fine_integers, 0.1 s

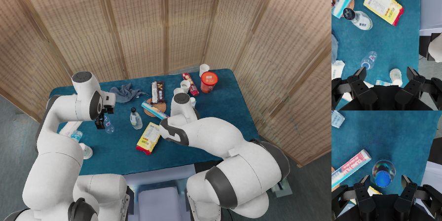R 327 -123 151, 0 0 -100, -97 -26 0, 65. L 331 253 307, -1 2 -100, -100 -1 1, 85. Camera -142 -26 1190, 50 -3 -87, -5 -100 1
32691,-12335,15095,24884,-19160,-12,6479,33112,25296,30663,-22247,22093,382,8494

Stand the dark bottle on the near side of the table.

33288,-12179,14424,24922,-19046,4,6066,33110,25296,30661,-22247,22094,383,8493
